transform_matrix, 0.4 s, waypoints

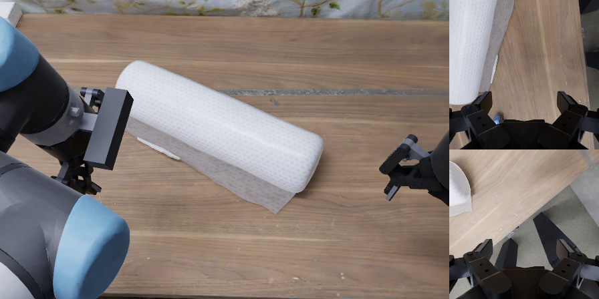R 326 -249 299, -3 1 -100, -66 -75 1, 85. L 434 180 246, 22 -10 -97, -95 19 -23, 85. Camera 109 -3 790, 53 1 -85, 1 -100 0
right matrix: 0.752 -0.659 -0.029 0.326 -0.659 -0.752 0.008 -0.249 -0.027 0.014 -1.000 0.299; gripper: 0.085
left matrix: -0.211 -0.953 0.217 0.434 -0.976 0.193 -0.098 0.180 0.052 -0.232 -0.971 0.246; gripper: 0.085

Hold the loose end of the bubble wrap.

right matrix: 0.752 -0.659 -0.030 0.326 -0.659 -0.752 0.008 -0.249 -0.027 0.014 -1.000 0.298
left matrix: -0.559 -0.778 0.287 0.460 -0.828 0.545 -0.137 0.156 -0.050 -0.314 -0.948 0.220
